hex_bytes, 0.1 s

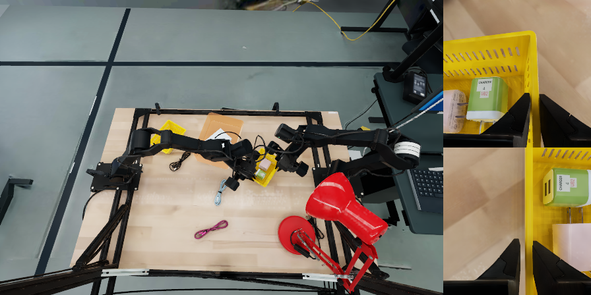R 243 853 301, -34 91 -26, -80 -13 59, 6. L 128 852 253, 64 69 -34, -59 17 -79, 6. Camera 928, 0 91 42, 100 0 0

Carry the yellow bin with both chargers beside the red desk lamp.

83E7F281A800800800FFF81083F809800800800FFF
